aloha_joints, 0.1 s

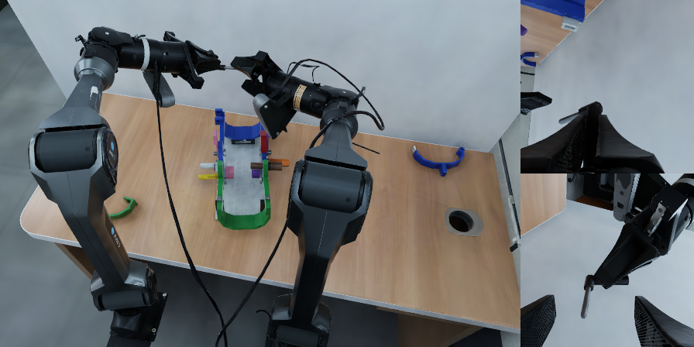R joints -4 104 -72 -87 -67 -41, 425 36 261, 39 91 -15, -19 24 95, 66. L joints 16 102 -85 -66 66 -89, 455 108 258, 57 -69 -45, 77 64 0, 11. Camera -178 -117 807, 56 11 -82, 20 -98 1
[0.277, 1.773, -1.485, -1.145, 1.150, -1.555, 0.12, -0.078, 1.822, -1.254, -1.527, -1.166, -0.707, 0.72]

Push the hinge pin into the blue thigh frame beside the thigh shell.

[0.278, 1.786, -1.489, -1.140, 1.170, -1.544, 0.00, -0.085, 1.810, -1.249, -1.526, -1.167, -0.712, 0.73]
